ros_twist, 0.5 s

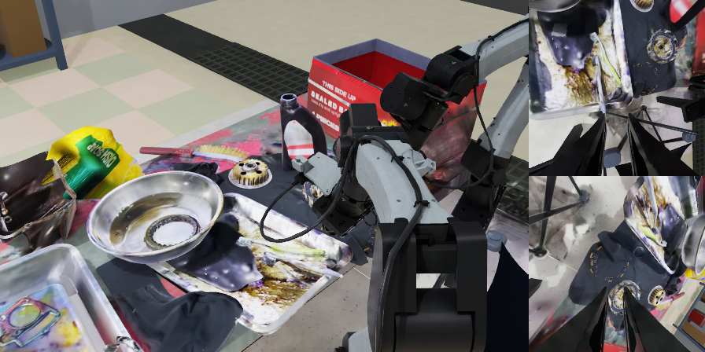R 160 -85 142, 29 35 -89, 79 44 43, 23. L 162 115 177, 37 -30 -88, -24 -95 22, 30. Camera -112 740 741, 46 -68 -57, -83 -55 0

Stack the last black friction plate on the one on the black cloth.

right_twist: {linear: {x: -0.001, y: 0.000, z: -0.001}, angular: {x: 0.00, y: 0.01, z: 0.00}}
right_gripper: {position: 0.024}
left_twist: {linear: {x: 0.000, y: 0.000, z: 0.000}, angular: {x: 0.00, y: 0.00, z: 0.00}}
left_gripper: {position: 0.030}
